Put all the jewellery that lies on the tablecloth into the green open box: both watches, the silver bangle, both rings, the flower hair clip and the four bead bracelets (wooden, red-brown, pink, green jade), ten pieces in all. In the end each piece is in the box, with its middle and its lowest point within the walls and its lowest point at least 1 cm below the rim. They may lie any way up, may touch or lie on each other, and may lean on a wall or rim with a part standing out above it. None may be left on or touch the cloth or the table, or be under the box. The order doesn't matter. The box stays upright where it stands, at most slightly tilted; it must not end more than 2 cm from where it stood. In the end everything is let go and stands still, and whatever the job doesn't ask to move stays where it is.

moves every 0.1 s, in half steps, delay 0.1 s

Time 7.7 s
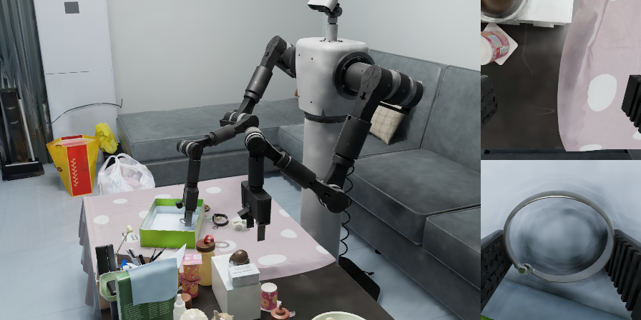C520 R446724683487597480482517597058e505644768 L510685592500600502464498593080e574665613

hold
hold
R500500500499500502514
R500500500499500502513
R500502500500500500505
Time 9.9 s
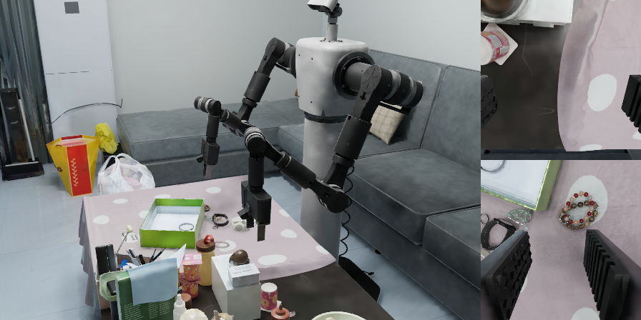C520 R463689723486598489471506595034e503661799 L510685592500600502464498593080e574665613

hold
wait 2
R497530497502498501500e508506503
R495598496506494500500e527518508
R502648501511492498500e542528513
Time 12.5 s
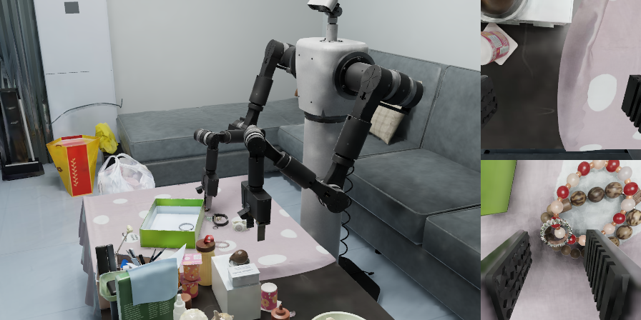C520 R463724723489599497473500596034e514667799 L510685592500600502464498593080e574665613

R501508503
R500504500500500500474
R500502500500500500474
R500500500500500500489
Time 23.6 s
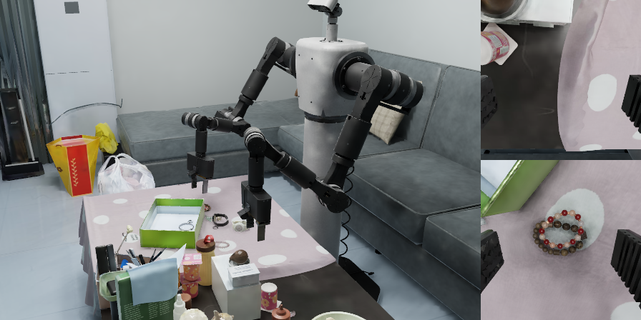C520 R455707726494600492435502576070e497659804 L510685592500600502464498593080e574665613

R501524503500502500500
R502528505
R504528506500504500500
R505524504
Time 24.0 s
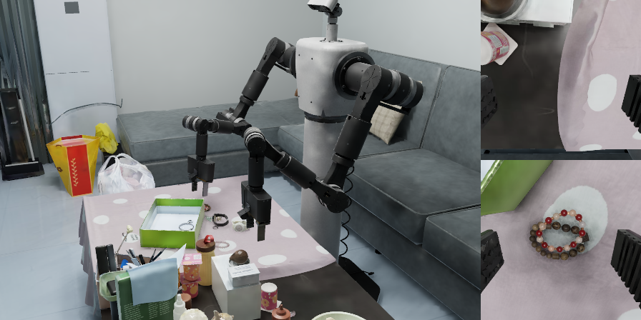C520 R455710726494599492435502576070e498660806 L510685592500600502464498593080e574665613

R503522503
R501520503
R503518503501502498500
R503516503
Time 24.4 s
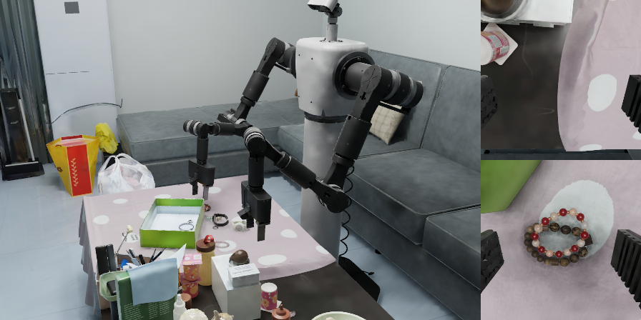C520 R455715727493599492437502577070e500662806 L510685592500600502464498593080e574665613

R502514501
R502514501
R502512501
R500510500
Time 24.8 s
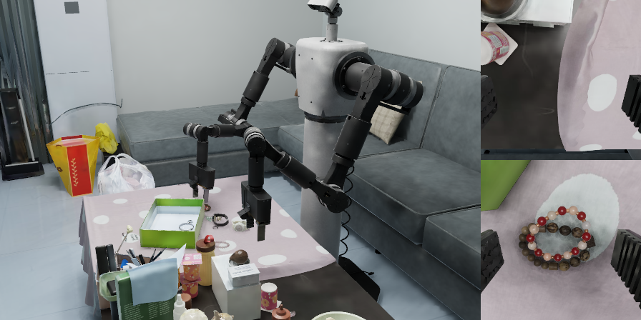C520 R455719727494600492437503578070e501662807 L510685592500600502464498593080e574665613

R500510500
R502508501
R502508501
R500508500
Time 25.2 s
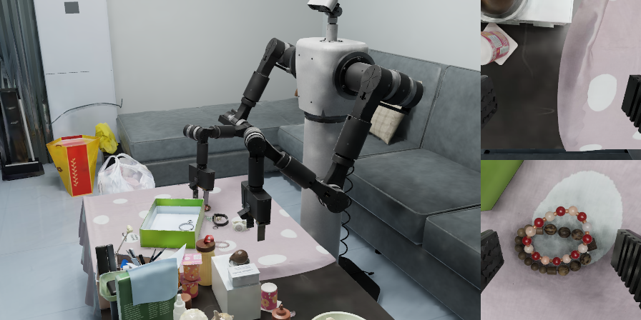C520 R455721727494600492438502578070e501663807 L510685592500600502464498593080e574665613

R500506500
R500506500
R500506500
R502504501
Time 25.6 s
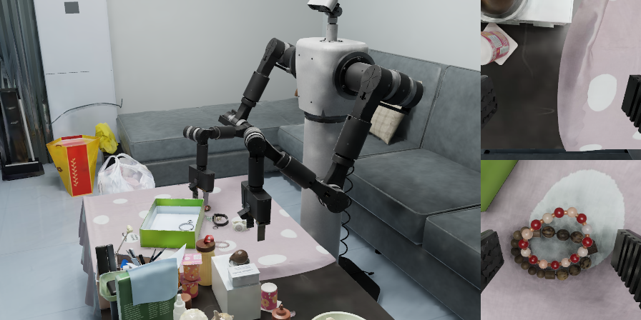C520 R455722728494600492438502578070e502663807 L510685592500600502464498593080e574665613

R502504501
R500504500
R500506500
R500506500
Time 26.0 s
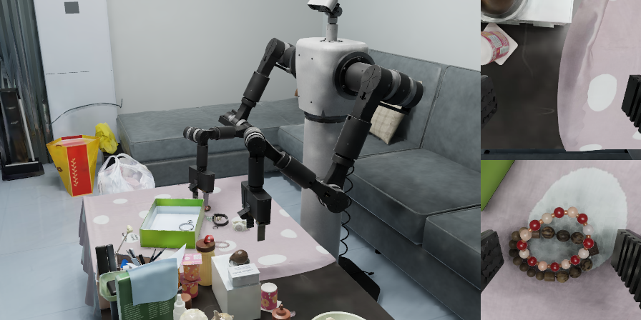C520 R455723728494600492438502578070e502663807 L510685592500600502464498593080e574665613

R502504501
R502504501
R501504498
R500506500
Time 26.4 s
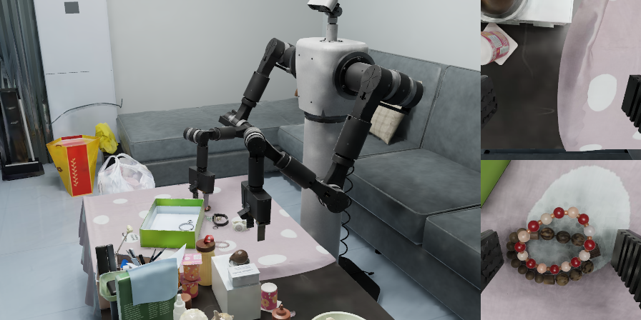C520 R455724728494600492438502578070e502663807 L510685592500600502464498593080e574665613

hold
hold
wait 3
R504502499
R507506498500502500500
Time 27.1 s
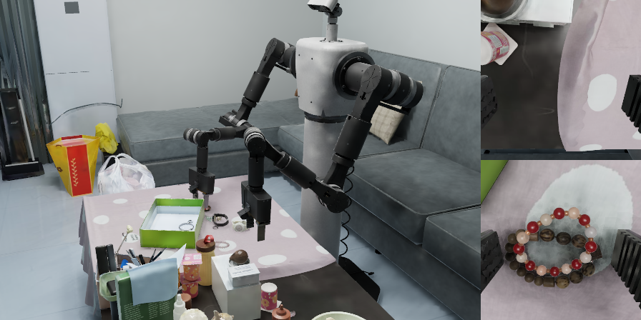C520 R455725728494600492438502578070e502663807 L510685592500600502464498593080e574665613

R504512499
R503516499
R500512500
R500508500
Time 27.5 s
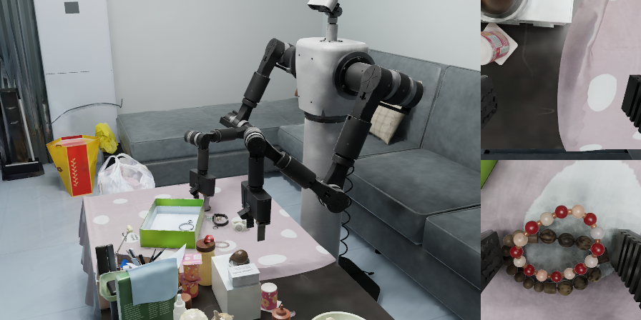C520 R456727727494600492438502579070e503664807 L510685592500600502464498593080e574665613

R500504500500500500473
R500500500500500500473
R502500501500500500485
R502500501500500500487
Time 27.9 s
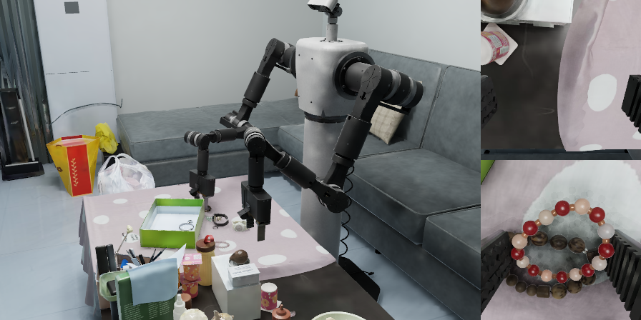C520 R456727727494599492438502579057e503664807 L510685592500600502464498593080e574665613

R500502500500500500487
R500500500500500500487
R502474501
R500450500
R497420497499494502490
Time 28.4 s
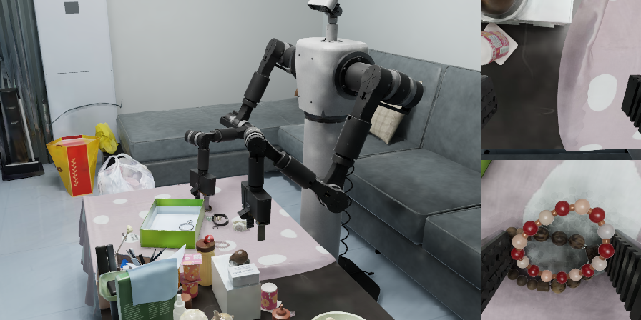C520 R457725728494600493438502578057e503663807 L510685592500600502464498593080e574665613

R495398496499486504490
R475402474498484506490
R460414451498486506490
R451424435498486506490
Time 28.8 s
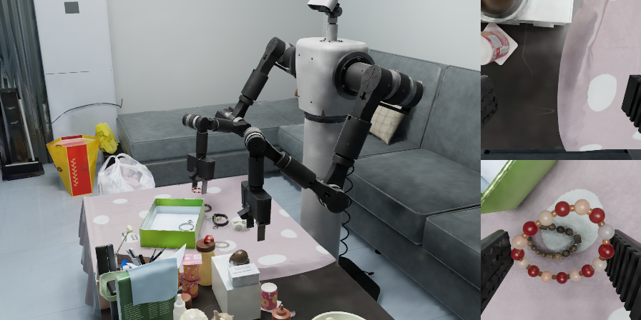C520 R453706725493599492431501573057e496658804 L510685592500600502464498593080e574665613

R446430427498484506490
R451436431499484504490
R456442439499484504490
R474466465499492504490
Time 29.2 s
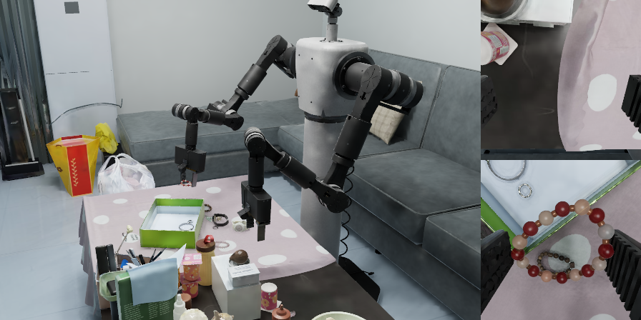C520 R445695713491599491424499565057e488648793 L510685592500600502464498593080e574665613

R491486488
hold
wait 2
R496506494e501500496
R484530486498496499490e506498489
